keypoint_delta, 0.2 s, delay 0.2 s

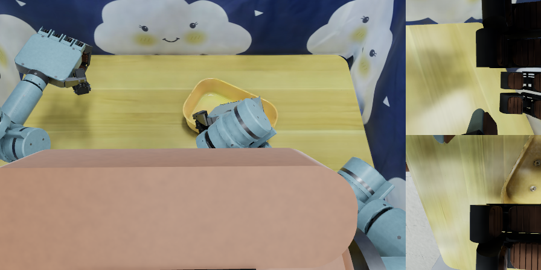R 84 748 340, 15 75 -64, -63 -43 -65, 142, tips -77 -43 123, -124 -202 93, -99 -215 89, -14 -82 62, 5 -92 52. L -292 679 497, -15 99 2, -10 -4 99, 20, tips -72 82 101, -70 109 105, -48 122 106, -12 82 60, 8 91 52. Camera 846, 1 90 44, 100 -1 0

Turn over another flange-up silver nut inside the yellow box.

R499507501506500505501499497t500500500i500500501m500500500r500500500 L500500500500500504501500495t499500500m500500500r500500501l500500500
